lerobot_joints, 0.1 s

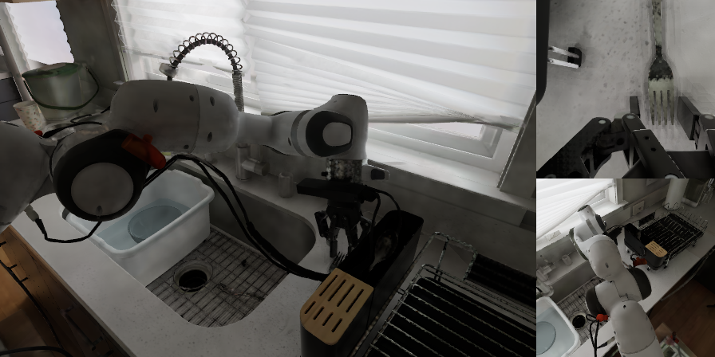R joints -14 54 -9 -53 -12 95 -18, 655 -316 23, -32 -25 -91, -3 97 -25, 36. Camera 141 -556 563, 64 56 -52, 65 -76 -2
{"j1.pos": -14.4, "j2.pos": 54.3, "j3.pos": -8.9, "j4.pos": -52.7, "j5.pos": -11.8, "j6.pos": 95.1, "j7.pos": -17.7, "grip.pos": 43}

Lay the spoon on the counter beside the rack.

{"j1.pos": -14.0, "j2.pos": 51.6, "j3.pos": -9.0, "j4.pos": -51.8, "j5.pos": -11.8, "j6.pos": 91.6, "j7.pos": -18.6, "grip.pos": 43}
